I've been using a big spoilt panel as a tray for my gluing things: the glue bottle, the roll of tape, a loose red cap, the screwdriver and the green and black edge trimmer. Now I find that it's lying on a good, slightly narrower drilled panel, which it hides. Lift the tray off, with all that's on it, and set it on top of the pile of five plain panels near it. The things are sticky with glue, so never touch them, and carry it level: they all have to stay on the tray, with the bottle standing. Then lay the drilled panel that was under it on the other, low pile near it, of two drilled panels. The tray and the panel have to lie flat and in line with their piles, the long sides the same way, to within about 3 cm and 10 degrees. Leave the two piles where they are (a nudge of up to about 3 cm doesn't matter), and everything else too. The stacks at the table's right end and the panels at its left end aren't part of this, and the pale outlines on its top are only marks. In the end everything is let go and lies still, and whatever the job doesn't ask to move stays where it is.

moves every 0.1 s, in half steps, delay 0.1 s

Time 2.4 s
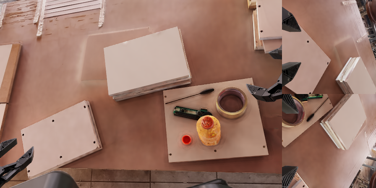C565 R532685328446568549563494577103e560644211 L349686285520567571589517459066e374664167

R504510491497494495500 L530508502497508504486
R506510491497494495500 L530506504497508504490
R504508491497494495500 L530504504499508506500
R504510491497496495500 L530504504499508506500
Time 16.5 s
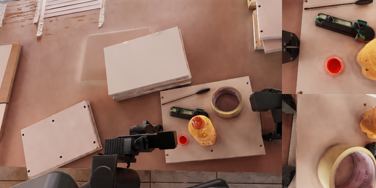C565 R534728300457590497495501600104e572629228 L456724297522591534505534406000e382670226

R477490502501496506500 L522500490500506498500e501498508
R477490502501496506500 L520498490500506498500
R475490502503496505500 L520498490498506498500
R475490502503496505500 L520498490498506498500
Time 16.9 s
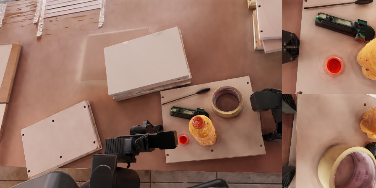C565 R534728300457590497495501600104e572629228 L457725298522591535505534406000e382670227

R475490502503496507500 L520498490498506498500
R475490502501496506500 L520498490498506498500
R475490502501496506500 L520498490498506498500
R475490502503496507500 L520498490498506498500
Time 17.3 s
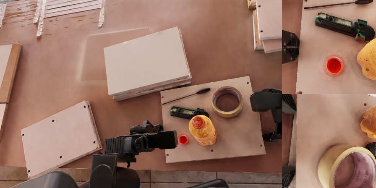C565 R534728300457590497495501600104e572629228 L457725298522591534505534406000e382670227

R476490500503496507500 L520498490498506498500
R474488499503496507500 L525494488500510488500
R471488501501496506500 L528490489502512480500
R500500500500500500500 L500500500500500500500
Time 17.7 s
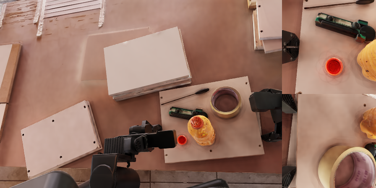C565 R533728300456590497495501600104e572629228 L454725298521591535507534406000e381670227

L500500500500500500500
L500498500
hold
hold
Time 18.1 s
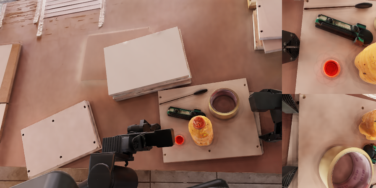C565 R533728300456590497494501600104e572629228 L454725299521591535507534406000e381670227

hold
hold
hold
hold
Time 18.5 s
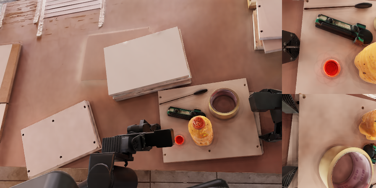C565 R533727300456590497494500600104e572628227 L454724298521591535507534406000e380670227

R514498503500502490500 L494494497500502500500
R526494505502504480500 L487490495500506498500
R514492503503500486500 L488494498
R513500498500498490500 L488490498
R524508500500500488500 L497484493
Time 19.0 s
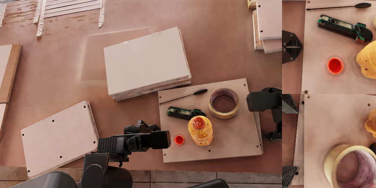C565 R538727301466594498496500600104e573627227 L453723297523591534504534406000e377669226

R526508503501500486500 L497480495
R516506499500500490500 L498488498
R506510499499500494500 L504496501
R504516499499500492500 L508500501
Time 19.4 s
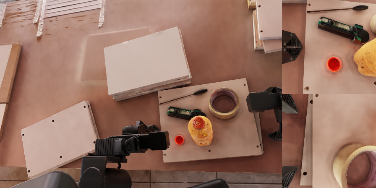C565 R542729301473596499496500600104e573626227 L453720296523591534504534406000e377669227

R500514500 L514500503
R494508499 L514498503
R496506499 L514498501
R498506500 L518498499
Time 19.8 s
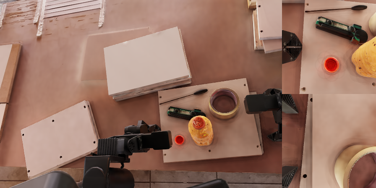C565 R541731301476597499496500600104e573626228 L454720297523591534505534406000e379669228

R498506502 L520498500
R498508502 L520498500
R496506499 L523498498
R496504499 L525496498
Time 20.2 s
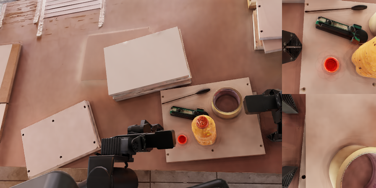C565 R541732301476597499496500600104e573626229 L457721297523591534505534406000e381669229

R494502499 L527496497
R494502499500498502500 L527496499
R490502498 L527494497500504498500
R486500497499498504500 L527492495e518504493
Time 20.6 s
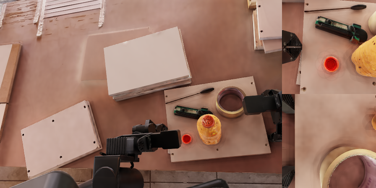C565 R541732301475597499495500600104e573626229 L460720297523591534505534406000e384669229

R481498494 L534490492501506496500e520504493
R477496494499498506500 L541490489499506494500
R472490495499498516500 L539490487499508496500
R468482496500498524500 L537490485499508496500
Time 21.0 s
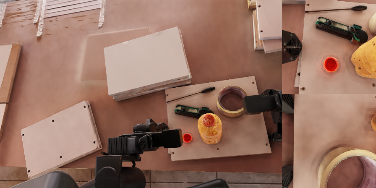C565 R541732301473596499496500600104e573627229 L461720298522591535505535406000e386670229

R465476500501496529500 L535490484499508496500
R463472503501496529500 L535488484499508496500
R460476505502496521500 L525490484499508496500
R458480505501496514500 L517490485499508496500
